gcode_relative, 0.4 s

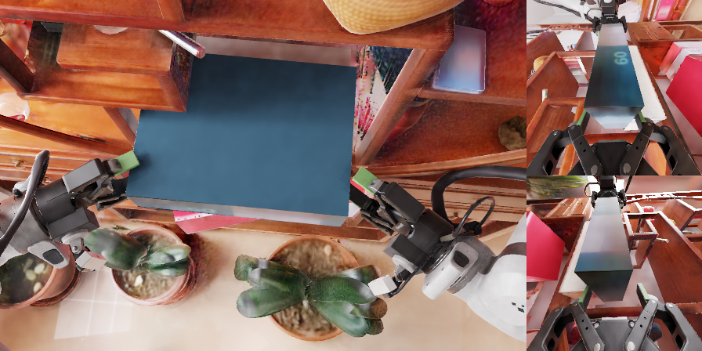R 378 -130 525, 55 84 1, 0 -1 100, 91. L 376 188 520, 52 -85 1, 1 -1 -100, 90. Camera 164 -16 1291, 27 2 -96, 9 -100 0

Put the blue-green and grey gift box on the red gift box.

T1 G91 G1 X-0.1 Y-0.1 Z0.4 A0.3 B0.1 C0.2 S90.5
T2 G91 G1 X0.0 Y0.0 Z-0.7 A0.0 B0.0 C0.0 S90.7
